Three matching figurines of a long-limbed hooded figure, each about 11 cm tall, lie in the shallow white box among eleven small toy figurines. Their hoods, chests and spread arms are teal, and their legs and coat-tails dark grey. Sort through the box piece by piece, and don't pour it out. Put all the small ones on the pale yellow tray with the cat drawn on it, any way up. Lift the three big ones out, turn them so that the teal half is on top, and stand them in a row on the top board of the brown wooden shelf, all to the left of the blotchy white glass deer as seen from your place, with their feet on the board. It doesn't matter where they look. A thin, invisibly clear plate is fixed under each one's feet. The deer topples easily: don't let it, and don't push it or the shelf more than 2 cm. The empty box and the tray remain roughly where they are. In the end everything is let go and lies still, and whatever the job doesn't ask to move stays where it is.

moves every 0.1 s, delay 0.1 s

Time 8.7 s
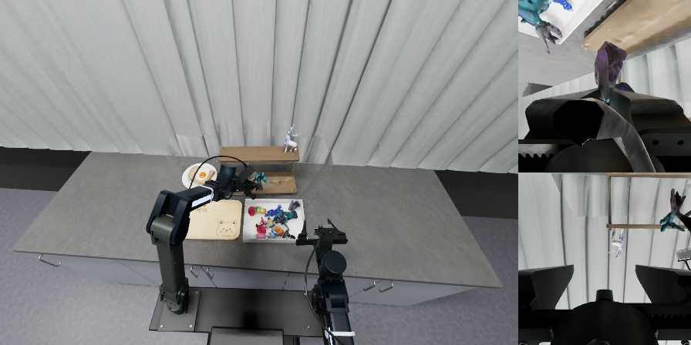C550 R553679340498507600400500498084 L496697393566557548440502580011

L500496502
L500498501
hold
hold
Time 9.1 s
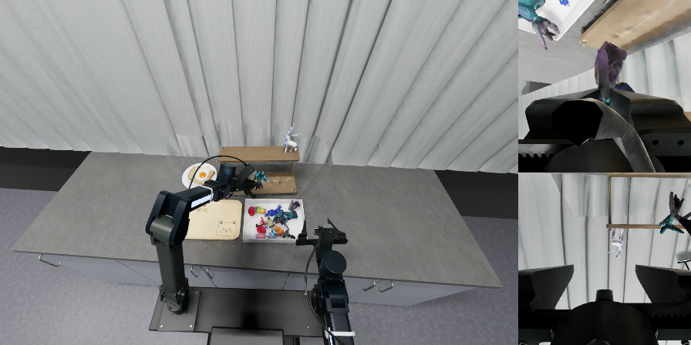C550 R553679340498507600400500498084 L496696393566556549440501580011

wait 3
L499488508507501497490
L498476517514502493490
L497467520518503491490
L496465519519503491490
L496465514520504491490
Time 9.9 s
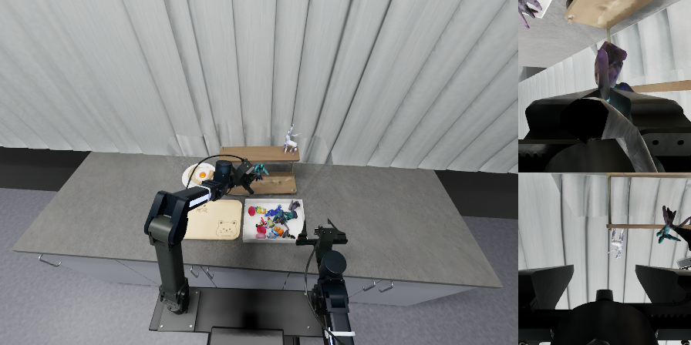C550 R553679340498507600400500498084 L494686400571540558441490580011

L495465512520504492490
L495465512521505493490
L495466514521504494490
L501472521519504495490
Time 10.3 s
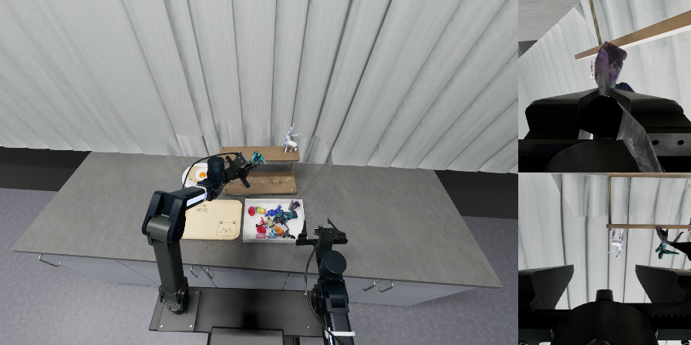C550 R553679340498507600400500498084 L492672405577517562443474578011

L507478528517503496490
L506488522511502498490
L510500522506501499490
L516508526
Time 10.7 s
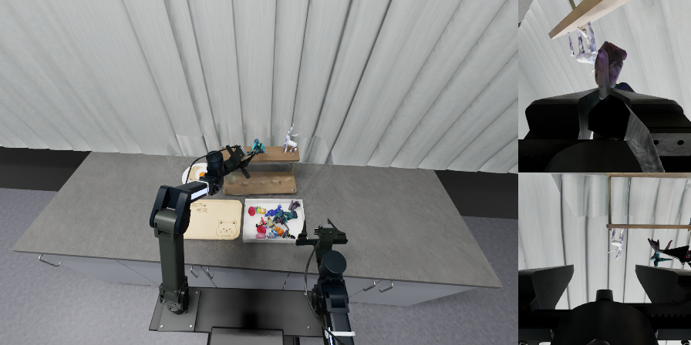C550 R553679340498507600400500498084 L495665415579503562444463574011

L518512528501500500490
L513511520
L508514516
L506516514
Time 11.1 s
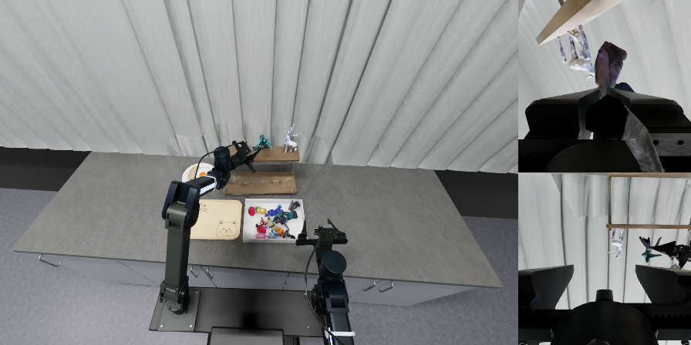C550 R553679340498507600400500498084 L500668423579501561444461573011

L506518512
L506516510
L505513508
L503512507
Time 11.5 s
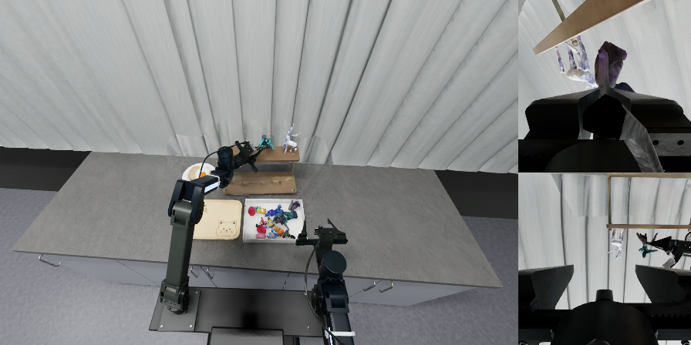C550 R553679340498507600400500498084 L503672426579501561444461573011

L503512507
L503512507
L503512507
L503511506
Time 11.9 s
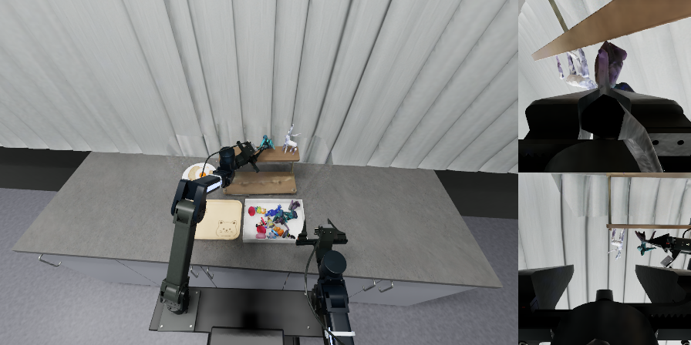C550 R553679340498507600400500498084 L504674428579501561444461573011

L501509504
L500508502
L500507502
L500507502
L499507502
L499507502
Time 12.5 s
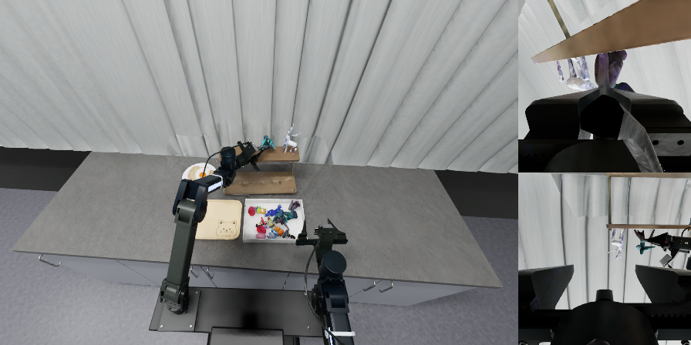C550 R553679340498507600400500498084 L504675429579502561444461573011

L499506502
L500504501
L500504501
L499504501
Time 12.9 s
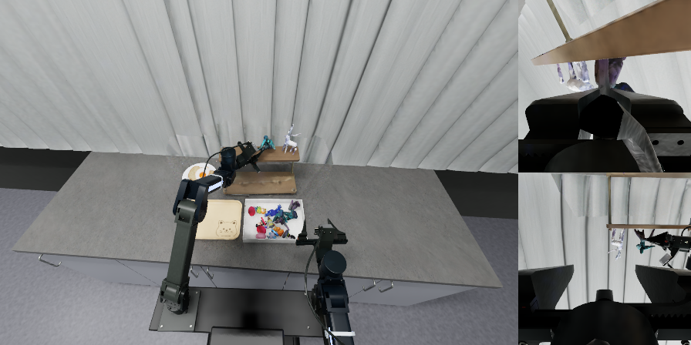C550 R553679340498507600400500498084 L504675429579502561444461573011

L499504500
L499503500
L500503500
L500503500
L499503500
L499503500
L500502500
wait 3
L500501500500500500520
L500501500500500500520
L500500500501501500515
L501493499503501499500
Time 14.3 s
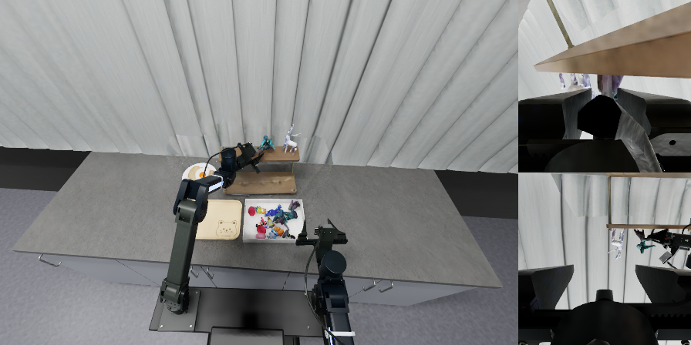C550 R553679340498507600400500498084 L504678429578504562444463574029

L501492499503501499500
L501494500
L500496500
L500497500
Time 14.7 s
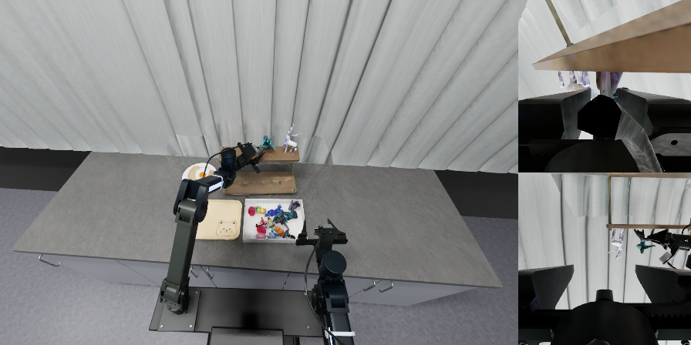C550 R553679340498507600400500498084 L504677429579502562444462573029

hold
hold
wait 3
L488499492
L475497484
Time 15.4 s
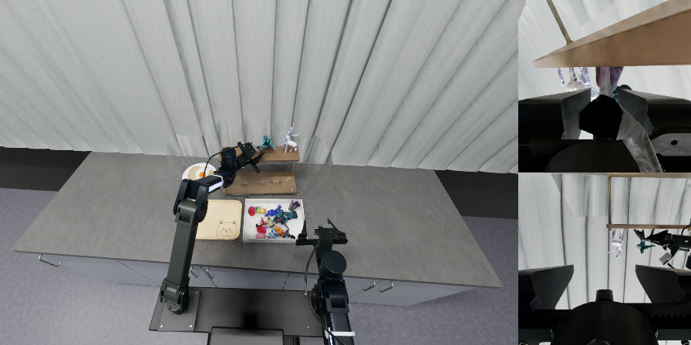C550 R553679340498507600400500498084 L504677428579503561444462574029

L469498478499500501500
L471498475498500501500
L478501476498501502500
L496514481493503504500
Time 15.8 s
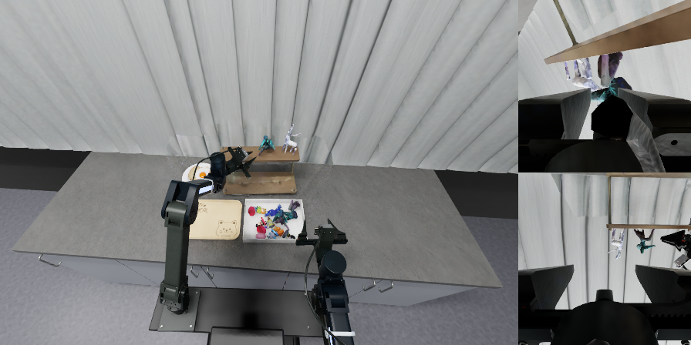C550 R553679340498507600400500498084 L492678419579506561445464575029

L509525486489504507500
L512526489489503507500
L513527487488503507500
L514528487487503508500
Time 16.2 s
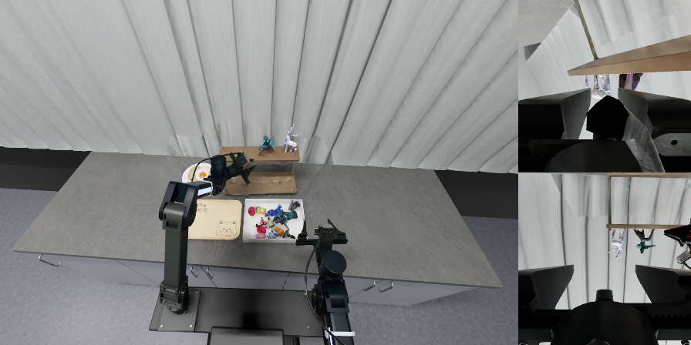C550 R553679340498507600400500498084 L496687415581520556450470582029

L511524489489503507500
L511526487489503508500
L511531484487504509500
L508526486489503508500
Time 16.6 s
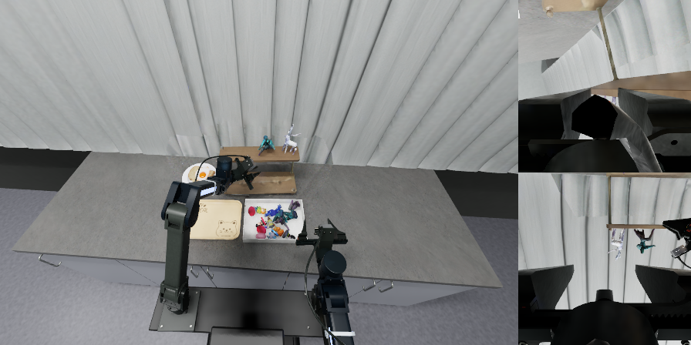C550 R553679340498507600400500498084 L500696410580535548457479588029

L509527483488504509500
L509530482487505510500
L507524485490504508500
L506526482488505508500
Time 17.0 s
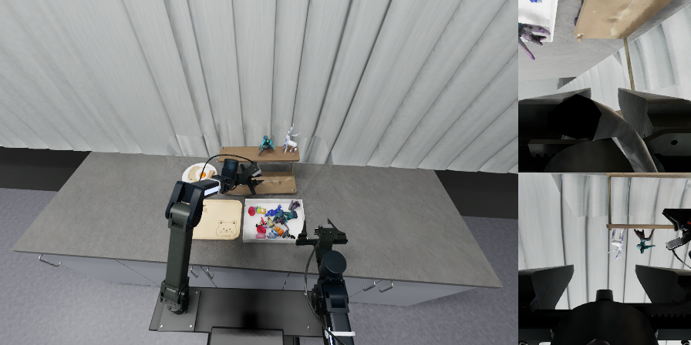C550 R553679340498507600400500498084 L504705404579549537464489592029

L507528480487506510500
L508532474484508512500
L508533471483509512500
L505530471483509512500
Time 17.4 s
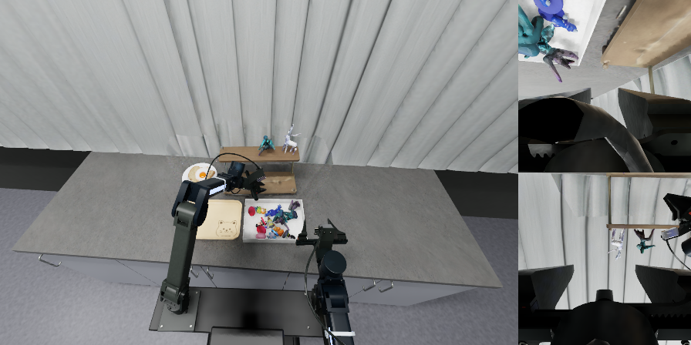C550 R553679340498507600400500498084 L508715397575564520473502596029

L503528471483509512500
L502525469483510512500
L501523467483510511500
L501521467484510510500
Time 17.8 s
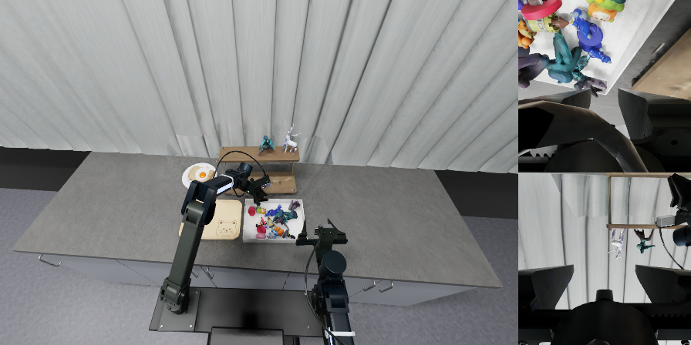C550 R553679340498507600400500498084 L510724387566575497482519597029

L502519470486508508500
L502516474489507507500
L500509483493505504500
L502508488496503502505
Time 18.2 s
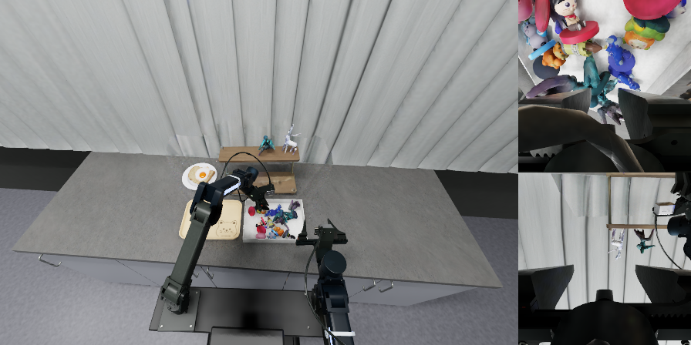C550 R553679340498507600400500498084 L511730379559578482489531594029

L503509490497502502505
L505509491497502502500
L504508491497502502500
L503506492497501501500
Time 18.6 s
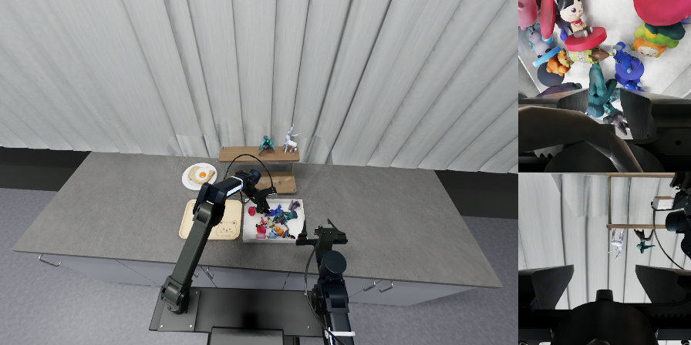C550 R553679340498507600400500498084 L513733377558579479490532594034

L502507493497501501500
L502507492497501501500
L503506492497501501500
L502504494
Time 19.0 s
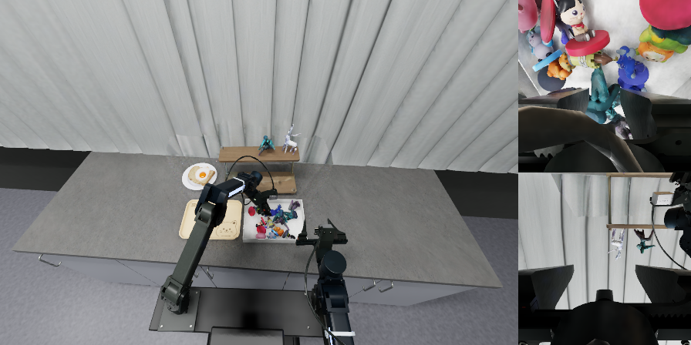C550 R553679340498507600400500498084 L514735376557579477491534594034

L500502495
L499501496
L499500496
L499500496
L499500496
L500500497
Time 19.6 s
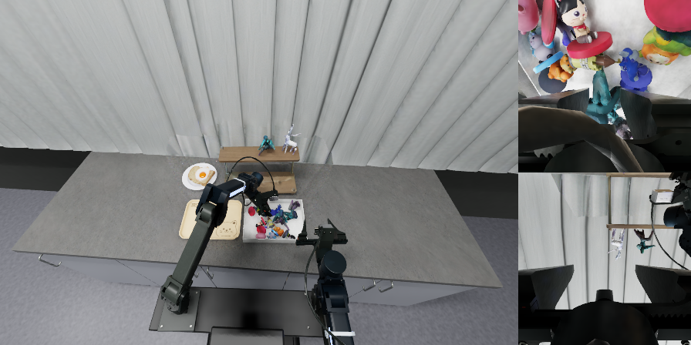C550 R553679340498507600400500498084 L514736375557579476491534593034

L500500498
hold
hold
hold
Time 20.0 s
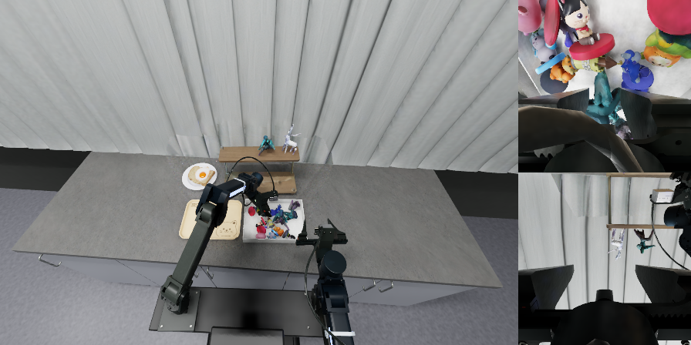C550 R553679340498507600400500498084 L514736374556579476491535593034

L507508497500499502500
L514516494500498504500
L515520494501498504500
L511518496
L506513500
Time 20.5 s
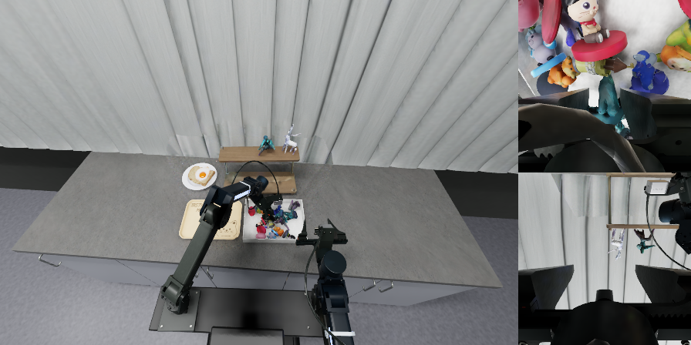C550 R553679340498507600400500498084 L520741371554580475489536593034

L503511502
L500507502501499501466
L499504502501500501466
L499502502501500501479
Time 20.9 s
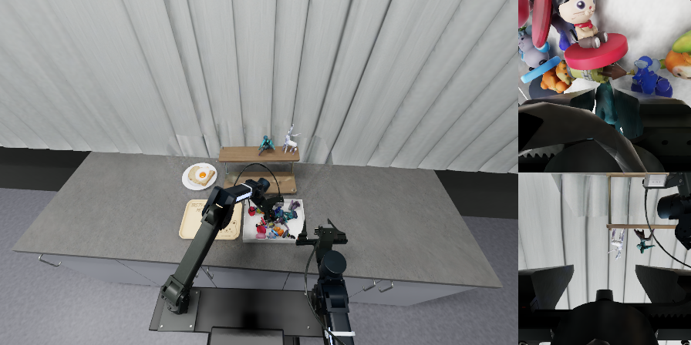C550 R553679340498507600400500498084 L520743371554580476488536593019

L499502502501500501481
L499502502501500500481
L499502502501500500481
L499490502
L499478501
L496469507506500501490
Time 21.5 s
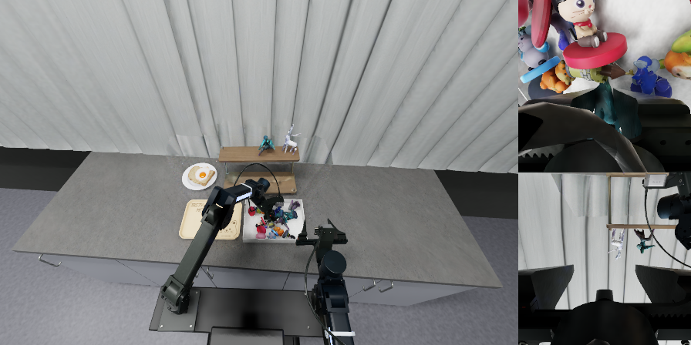C550 R553679340498507600400500498084 L519742371553581476487536593019

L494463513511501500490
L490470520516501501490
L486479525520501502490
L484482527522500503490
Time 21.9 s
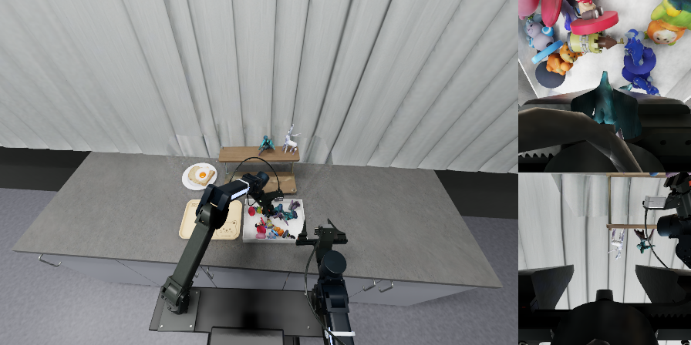C550 R553679340498507600400500498084 L516731376551586490488519597019

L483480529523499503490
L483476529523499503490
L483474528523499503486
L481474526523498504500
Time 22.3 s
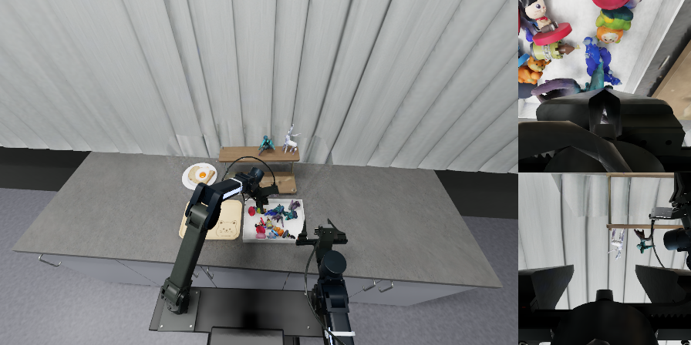C550 R553679340498507600400500498084 L508724386546588514486491599000

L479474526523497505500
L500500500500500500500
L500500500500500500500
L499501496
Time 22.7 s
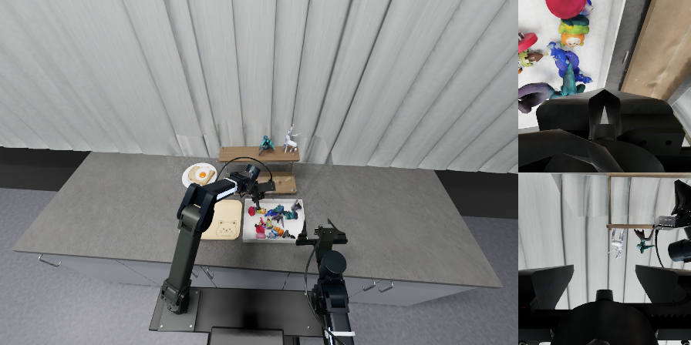C550 R553679340498507600400500498084 L505722389542587524486480597000

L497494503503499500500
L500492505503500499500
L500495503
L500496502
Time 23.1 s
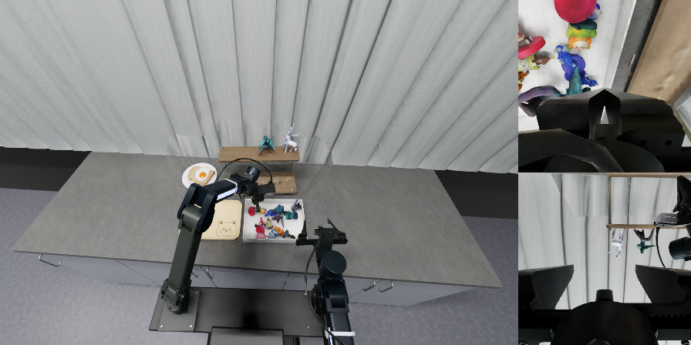C550 R553679340498507600400500498084 L504722389542587525486479597000

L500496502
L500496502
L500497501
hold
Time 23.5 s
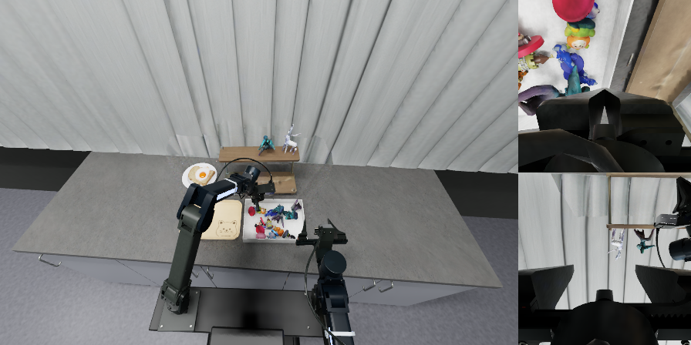C550 R553679340498507600400500498084 L504721390542587526486478596000

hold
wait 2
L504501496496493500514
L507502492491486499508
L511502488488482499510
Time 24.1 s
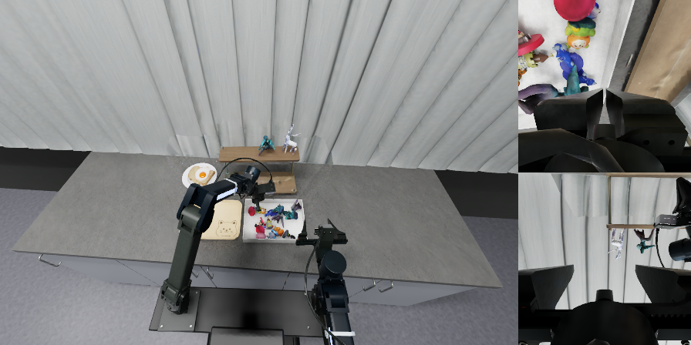C550 R553679340498507600400500498084 L505720389540588526479481596008

L510504487487481499505
L509507486487480500511
L508507487487480500508
L509506487487480499512
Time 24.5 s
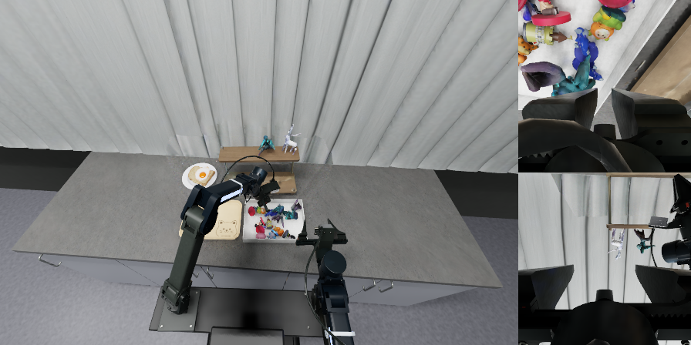C550 R553679340498507600400500498084 L509721384536591522457495590019

L509506487486480499508
L509506487486480500512
L509506487487481500508
L508506487487481500512
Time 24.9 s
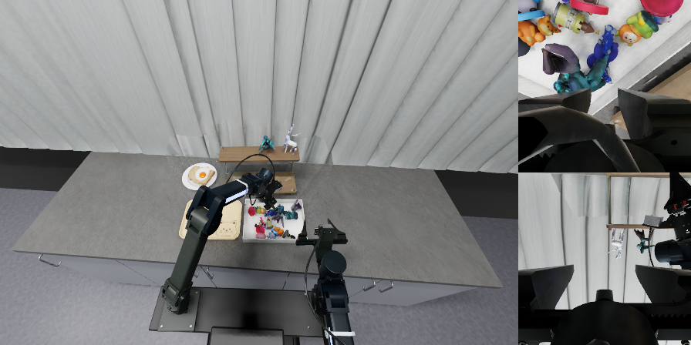C550 R553679340498507600400500498084 L513722380533593516437509577033

L508506487487480500508
L508506487488481500511
L507506488489484500508
L506505491491487500505
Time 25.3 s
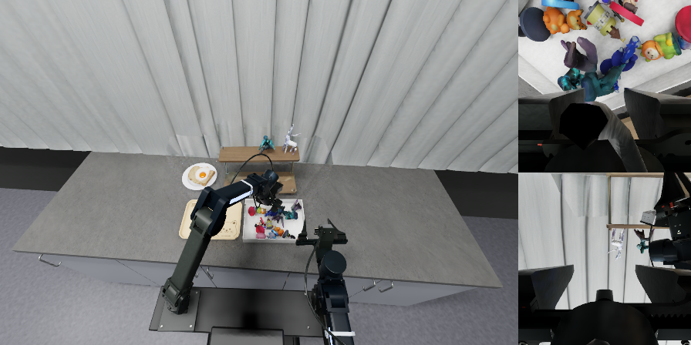C550 R553679340498507600400500498084 L517722376531594511422519559046

L503504494494492500500
L504504494494493500508
L505504493494492500508
L505505492493491500500
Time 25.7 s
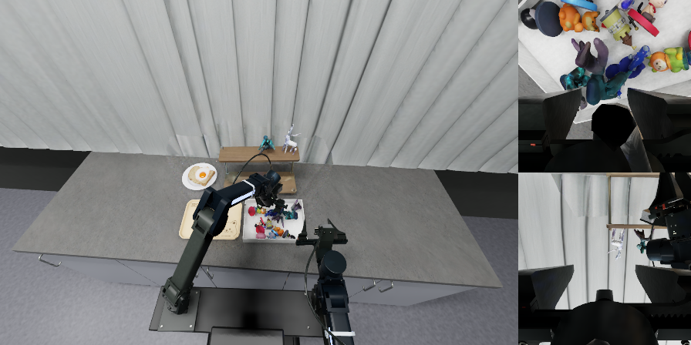C550 R553679340498507600400500498084 L518723374531595508416523549054

L505505492493491500500
L503504495495494500500
L501503497497497501500
L501503498
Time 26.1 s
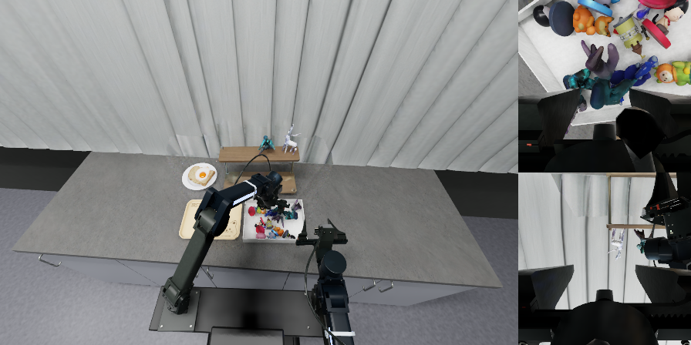C550 R553679340498507600400500498084 L519723373531595505413526541054

L500503498
L500504498
L500504498
L500503499
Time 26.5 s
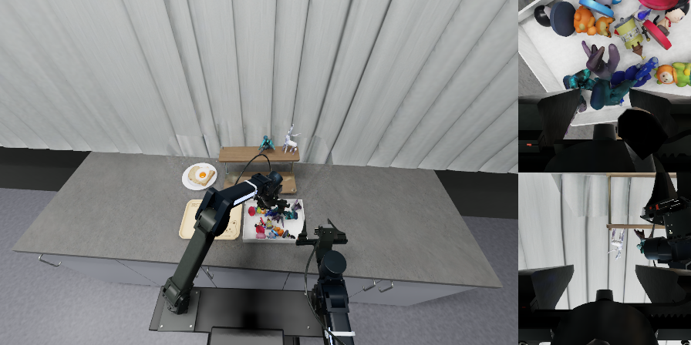C550 R553679340498507600400500498084 L519724373531595504412526541054

hold
hold
hold
L502511498499501499500
L505522497499503498500
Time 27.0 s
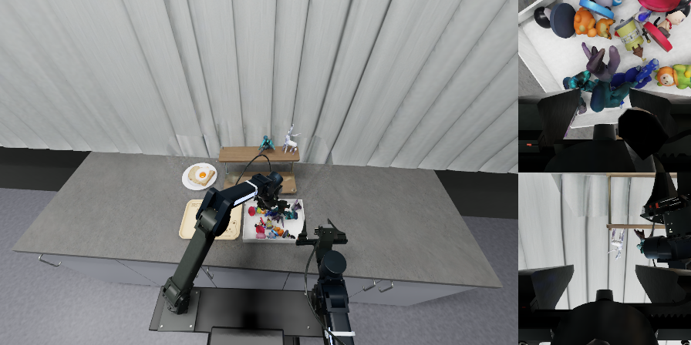C550 R553679340498507600400500498084 L520725372530595504412526540054

L508529497499503497500
L510529498499503497500
L510523499
L509519500
